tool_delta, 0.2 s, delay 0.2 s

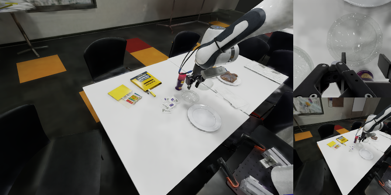R 326 523 622, 0 100 0, -94 0 -35, 56. Camera 611, 5 72 70, 100 -7 0

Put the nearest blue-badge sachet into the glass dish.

R518558498502503575499
